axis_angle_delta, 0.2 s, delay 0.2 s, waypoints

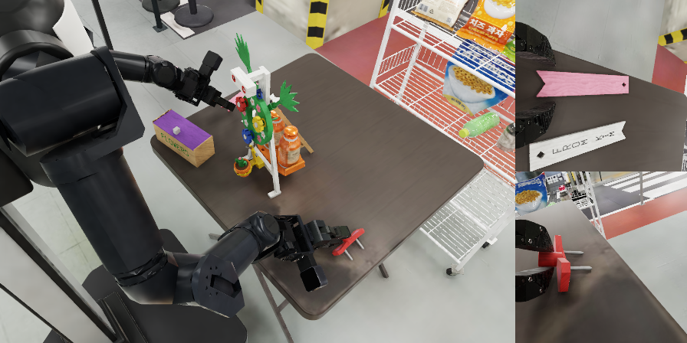R 479 -374 -130, 77 -18 -61, -52 37 -77, 21. L 558 267 -146, 63 12 -77, 20 -98 1, 56. Camera -38 -644 820, 39 49 -78, 78 -63 0

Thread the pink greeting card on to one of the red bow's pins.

right position: 0.0 0.0 0.0; rotation: 0.86 0.48 -0.18 0.8; gripper: 0.0
left position: 0.4 0.2 -0.6; gripper: 5.2
